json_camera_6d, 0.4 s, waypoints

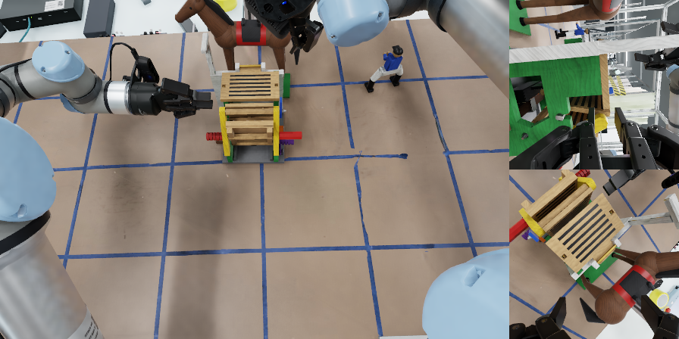R 47 -277 675, -17 14 98, -73 -68 -2, 87. L -109 -157 745, 100 4 -4, -2 -33 -94, 26. Camera 791, -5 -40 -91
{"right": {"position": [0.047, -0.277, 0.675], "rotation": [-0.664, 0.715, -0.219, -0.729, -0.684, -0.023], "gripper": 0.087}, "left": {"position": [-0.109, -0.157, 0.745], "rotation": [0.046, -0.942, 0.331, -0.024, -0.333, -0.943], "gripper": 0.026}}

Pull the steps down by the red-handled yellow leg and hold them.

{"right": {"position": [0.047, -0.277, 0.675], "rotation": [-0.664, 0.715, -0.219, -0.729, -0.684, -0.023], "gripper": 0.088}, "left": {"position": [-0.123, -0.126, 0.759], "rotation": [0.253, -0.955, -0.152, 0.026, 0.164, -0.986], "gripper": 0.026}}
